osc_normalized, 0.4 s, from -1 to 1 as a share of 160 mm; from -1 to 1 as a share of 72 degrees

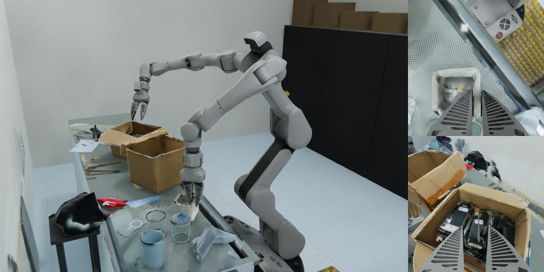R 545 -488 225, 34 56 -76, 84 -54 -3, 49. L 473 360 83, -1 1 -100, -82 58 2, 17. Base. Camera 917 1650 885, -33 -88 -34, -94 35 0

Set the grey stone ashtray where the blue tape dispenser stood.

[0.044, -0.028, 0.297, 0.004, -0.021, -0.007, -0.01, -0.174, 0.116, 0.030, -0.010, -0.006, 0.008, 1.00, 0.000, 0.000, 0.001]
